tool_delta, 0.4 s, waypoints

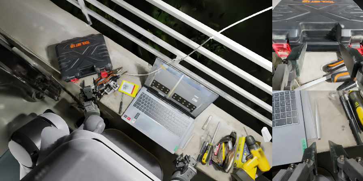R 250 1034 -58, 32 85 42, 79 0 -61, 22. L -273 1030 356, -24 35 91, 97 0 26, 53. Camera 1122, 0 96 27, 100 0 0

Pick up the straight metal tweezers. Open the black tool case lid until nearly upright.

R501499500500500500497 L491497506504501498499
